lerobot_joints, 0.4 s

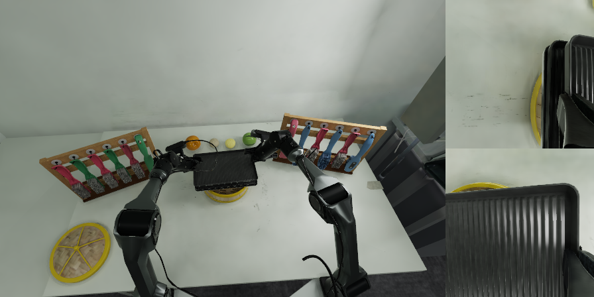R joints 19 129 -117 14 63 16, 490 -76 125, 25 32 -91, 2 -94 -33, 3. L joints -6 109 -82 -23 39 0, 476 190 124, 46 -30 -83, 5 -93 36, 3. Camera -71 74 926, 62 -2 -79, -6 -100 -2
{"right_j1.pos": 19.1, "right_j2.pos": 129.0, "right_j3.pos": -116.7, "right_j4.pos": 14.3, "right_j5.pos": 62.6, "right_j6.pos": 16.3, "right_grip.pos": 3, "left_j1.pos": -6.1, "left_j2.pos": 108.6, "left_j3.pos": -82.5, "left_j4.pos": -23.4, "left_j5.pos": 38.6, "left_j6.pos": -0.2, "left_grip.pos": 3}

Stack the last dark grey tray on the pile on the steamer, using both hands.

{"right_j1.pos": 18.3, "right_j2.pos": 130.3, "right_j3.pos": -116.0, "right_j4.pos": 15.7, "right_j5.pos": 60.4, "right_j6.pos": 13.7, "right_grip.pos": 0, "left_j1.pos": -7.0, "left_j2.pos": 109.4, "left_j3.pos": -80.8, "left_j4.pos": -22.6, "left_j5.pos": 36.6, "left_j6.pos": -1.5, "left_grip.pos": 0}
